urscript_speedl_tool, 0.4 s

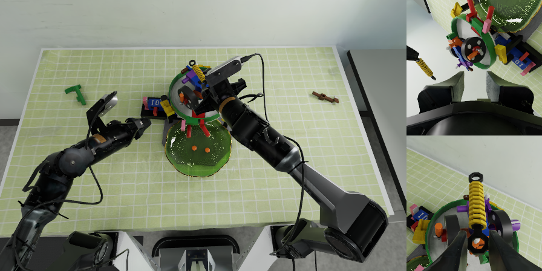R 31 541 389, -33 50 80, 86 -20 48, 18. L -144 583 291, 52 54 67, -69 73 -5, 28. Camera 868, 3 91 41, 100 -3 0

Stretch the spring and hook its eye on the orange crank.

speedl(in_tool([-0.041, 0.003, 0.127, -0.13, -0.11, 0.43]), a=5) # right
rq_move(255) # right
speedl(in_tool([-0.011, 0.068, -0.026, -0.09, -0.24, 0.42]), a=5) # left
rq_move(183) # left
